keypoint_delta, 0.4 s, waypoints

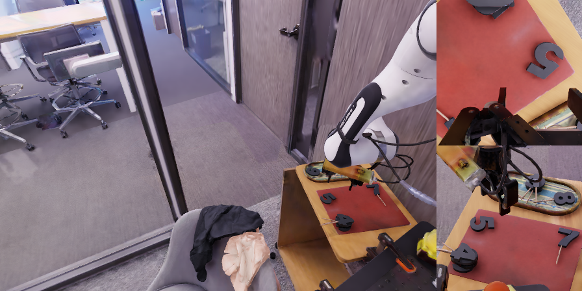R 371 762 643, -1 100 3, -84 -2 55, 71. Camera 839, -6 64 77, 100 10 0

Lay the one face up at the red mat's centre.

R529510613511498560493502428
